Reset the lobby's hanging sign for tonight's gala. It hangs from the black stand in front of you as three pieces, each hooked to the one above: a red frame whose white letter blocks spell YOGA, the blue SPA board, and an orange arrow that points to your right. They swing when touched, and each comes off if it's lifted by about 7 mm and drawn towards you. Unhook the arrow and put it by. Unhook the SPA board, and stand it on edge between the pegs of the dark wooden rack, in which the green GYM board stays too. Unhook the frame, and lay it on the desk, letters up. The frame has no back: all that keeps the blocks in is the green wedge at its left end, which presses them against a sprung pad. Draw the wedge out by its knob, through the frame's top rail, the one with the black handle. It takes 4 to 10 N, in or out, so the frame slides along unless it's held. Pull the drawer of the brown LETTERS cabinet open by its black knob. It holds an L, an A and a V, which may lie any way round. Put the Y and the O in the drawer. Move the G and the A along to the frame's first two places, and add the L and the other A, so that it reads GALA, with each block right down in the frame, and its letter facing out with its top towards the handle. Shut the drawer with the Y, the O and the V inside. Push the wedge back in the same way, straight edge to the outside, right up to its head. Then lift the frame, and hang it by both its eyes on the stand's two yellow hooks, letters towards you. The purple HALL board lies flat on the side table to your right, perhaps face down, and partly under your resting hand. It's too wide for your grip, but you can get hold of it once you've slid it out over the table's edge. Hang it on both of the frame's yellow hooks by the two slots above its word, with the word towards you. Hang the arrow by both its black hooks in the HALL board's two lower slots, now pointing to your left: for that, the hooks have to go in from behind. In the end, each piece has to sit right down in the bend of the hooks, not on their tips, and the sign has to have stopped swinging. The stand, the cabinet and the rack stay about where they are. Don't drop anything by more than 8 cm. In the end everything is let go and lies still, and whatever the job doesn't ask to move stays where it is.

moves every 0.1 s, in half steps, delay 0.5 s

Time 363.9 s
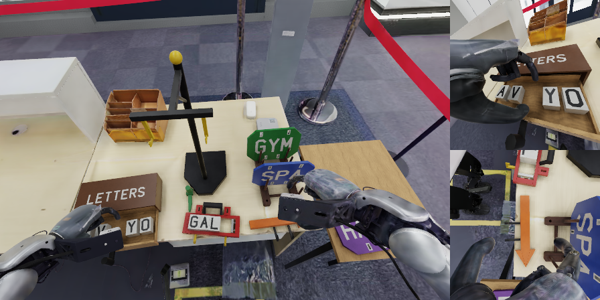C555 R539618294468595498489498599077e605591223 L417643284531595504505502400050e383594198

L469502496
L470504498499498499500
L475502499
L477502499
L479502498
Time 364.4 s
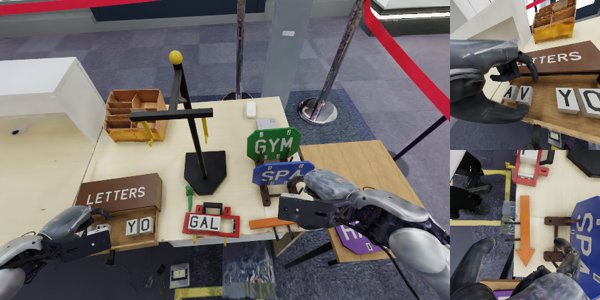C555 R539618294468595498489498599077e605591223 L410643283531595503506501400050e380593198

L479502498
L482502498
L483500499
L486500499
L487500501499498501500
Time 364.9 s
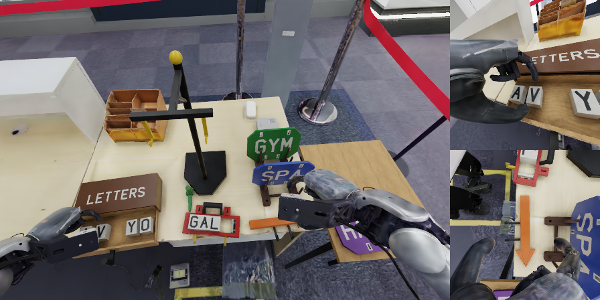C555 R539618294468595498489498599077e605591223 L404644283532595503507501400050e378591197

L489500500
L490500501
L490500501
L490498501
L491498503
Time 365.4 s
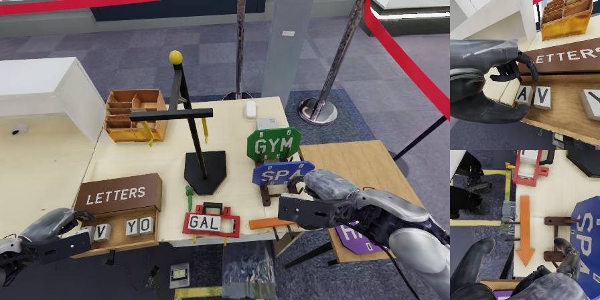C555 R539618294468595498489498599077e605591223 L399644282532595502507500400050e376590197

L491498503
L491498503
L490498504
L491498503
L491498503500500497500
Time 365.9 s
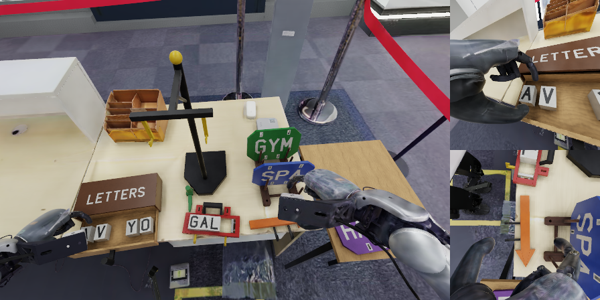C555 R539618294468595498489498599077e605591223 L397645282531595502508499400050e376589197

L490498501
L491496503
L497496503
L500498503
L501498504
